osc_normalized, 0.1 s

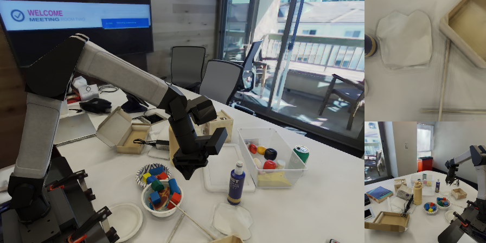R 377 -170 208, 18 -31 -93, -92 -38 -5, 28. Camera 55 -509 633, 58 67 -46, 75 -66 -1

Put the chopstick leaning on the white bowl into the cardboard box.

[-0.020, -0.028, -0.070, 0.014, 0.024, -0.024, 0.25]
